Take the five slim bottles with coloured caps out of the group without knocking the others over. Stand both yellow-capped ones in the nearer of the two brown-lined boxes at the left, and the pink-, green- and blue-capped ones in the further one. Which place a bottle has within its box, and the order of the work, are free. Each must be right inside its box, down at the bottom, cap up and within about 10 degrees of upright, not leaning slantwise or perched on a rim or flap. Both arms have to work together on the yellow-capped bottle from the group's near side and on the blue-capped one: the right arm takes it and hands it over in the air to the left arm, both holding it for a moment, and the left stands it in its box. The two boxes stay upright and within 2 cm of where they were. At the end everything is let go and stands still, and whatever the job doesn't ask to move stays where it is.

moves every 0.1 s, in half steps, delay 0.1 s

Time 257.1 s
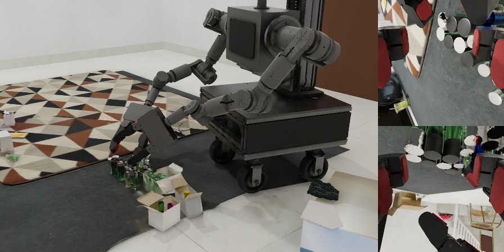C520 R417709733466557425593510465106e514627846 L420701721429561535551579468106e550614640

R499500498 L501498502
hold
hold
hold
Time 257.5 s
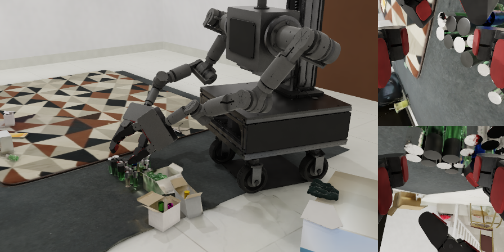C520 R417709733466557425593510465106e514627846 L420701721429561535552579468106e550614640

hold
L501498502
R499498498 L501496504
R499496498 L501496504
L501496504
R498498501 L499496503
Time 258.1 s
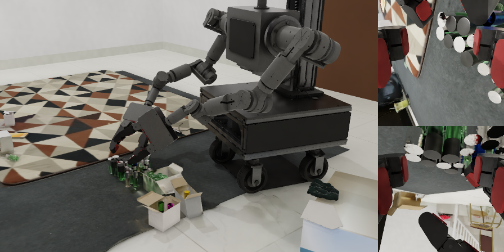C520 R417709733466557425593510465106e514627846 L420701721429561535552579467106e550615639

R498496501 L499494503
R500498500 L501496504
hold
hold
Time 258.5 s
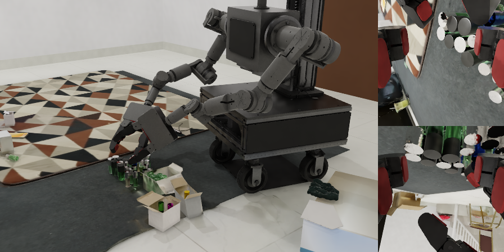C520 R417709733466557425593510466106e514626846 L420701721429561535552579467106e550615639

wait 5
R499496498 L499496503
R497494499 L499494503
R497494499 L499494504
R499494498 L499492504
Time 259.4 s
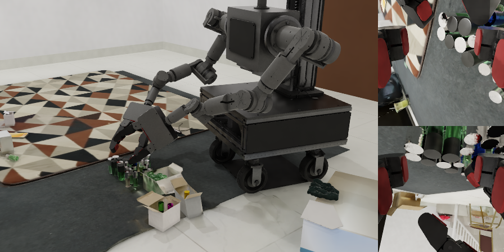C520 R417708733466557426593511466106e514626847 L420700721429561535552579468106e550615639

R499492498 L499492503
R498492501 L499492503
R498492501 L499492503
R500492500 L499492504
